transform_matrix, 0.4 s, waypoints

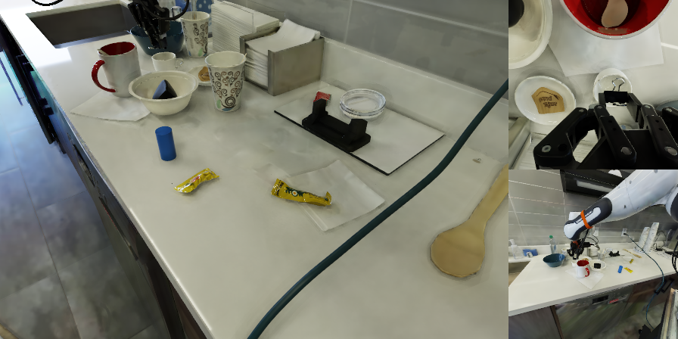R 716 257 93, 14 -3 -99, 17 99 -1, 32. Camera 69 -422 387, 67 40 -63, 51 -86 -1
matrix: -0.974 0.172 0.145 0.716 0.169 0.985 -0.033 0.257 -0.148 -0.008 -0.989 0.093; gripper: 0.032

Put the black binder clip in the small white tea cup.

matrix: -0.971 0.170 0.167 0.725 0.167 0.985 -0.028 0.257 -0.169 0.000 -0.986 0.069; gripper: 0.000
